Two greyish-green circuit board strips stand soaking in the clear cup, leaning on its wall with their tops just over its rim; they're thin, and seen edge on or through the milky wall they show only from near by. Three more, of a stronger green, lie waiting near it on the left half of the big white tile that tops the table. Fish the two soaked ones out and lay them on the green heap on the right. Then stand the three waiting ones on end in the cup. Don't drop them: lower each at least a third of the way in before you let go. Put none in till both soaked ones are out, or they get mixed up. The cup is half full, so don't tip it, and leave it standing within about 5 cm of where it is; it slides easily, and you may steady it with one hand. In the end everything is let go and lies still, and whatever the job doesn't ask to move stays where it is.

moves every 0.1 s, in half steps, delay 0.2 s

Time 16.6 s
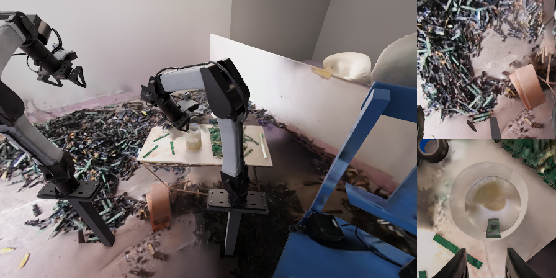C538 R474611412526587542573511432030 L365572426504589545600499492098

R505472505514500498500
R505474505512500500500
R504476503510500500500
R504482503506500501500
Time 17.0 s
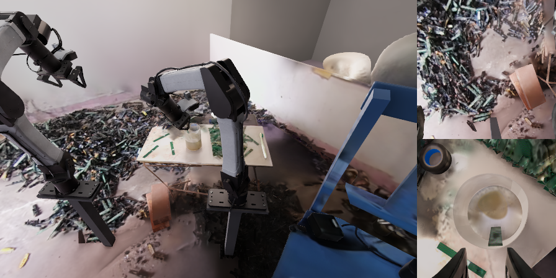C538 R475610413528585546572513432030 L365572426504589545600499492098

R500490500
hold
hold
hold
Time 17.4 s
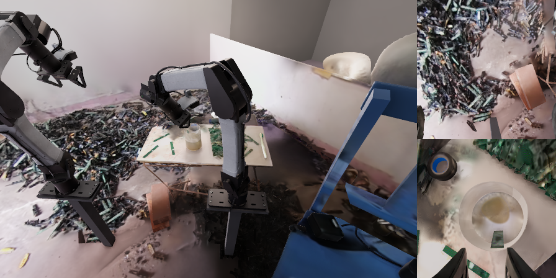C538 R475607413528583549572516432030 L365572426504589545600499492098

hold
R504510501512500490500
R510520500523498481500
R516532498526500476500
R522532503524502475500
R517528509519504483500
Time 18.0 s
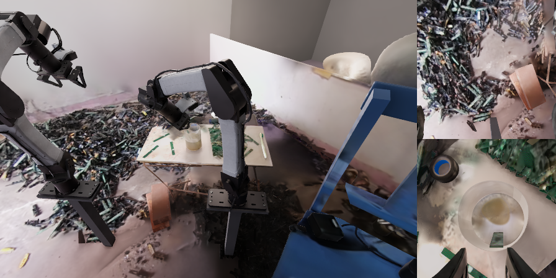C538 R475609412531578554574516434030 L365572426504589545600499492098

R515534510510502487500
R511532508503502490500
R510528501499500492500
R508522501497500491500
